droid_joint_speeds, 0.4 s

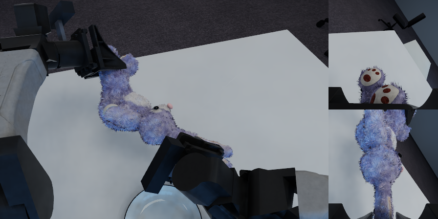R joints 61 70 45 -11 48 -23, 262 -60 162, 91 11 -40, 38 -58 72, 40. L joints -5 122 118 -38 53 -10, 493 69 222, 38 -83 -40, -51 -55 66, 44. Camera 4 76 645, 61 -16 -78, -26 -97 0

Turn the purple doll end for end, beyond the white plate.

[0.00, 0.00, 0.01, -0.01, 0.00, 0.00, 0.46, 0.00, 0.00, 0.00, 0.00, -0.01, 0.01, 1.00]
